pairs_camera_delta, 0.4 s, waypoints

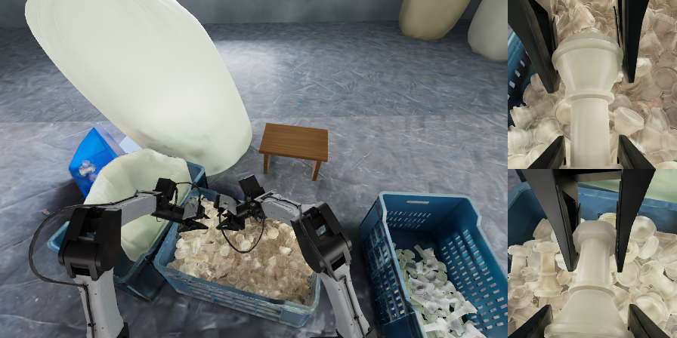R -122 190 880, -82 43 39, -5 -72 69, 47. L -177 196 890, 80 37 47, -2 80 -60, 33. Camera 1156, -1 -67 -74

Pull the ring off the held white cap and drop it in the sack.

R: position x=+18 y=-2 z=-5 rotation rx=+0.2 ry=-1.0 rz=+0.2 grip=-44 | L: position x=-39 y=+4 z=+3 rotation rx=-0.6 ry=-1.2 rz=+0.8 grip=-33
